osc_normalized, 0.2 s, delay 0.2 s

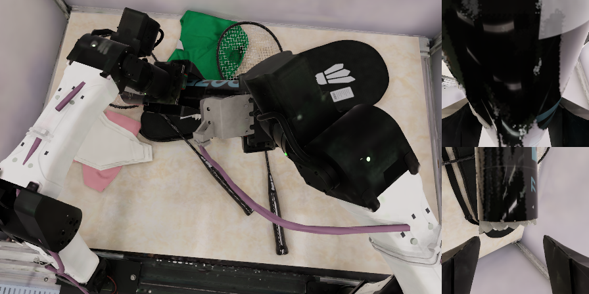R 367 -64 316, 58 20 -79, 78 16 61, 69. L 416 97 188, 16 -49 -86, 97 -8 22, 62. Camera 154 23 771, 25 2 -97, 10 -99 0

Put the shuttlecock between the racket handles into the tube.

[-0.002, -0.001, -0.001, 0.000, 0.000, 0.000, -0.61, 0.000, 0.000, 0.000, 0.000, 0.000, 0.000, 0.52]
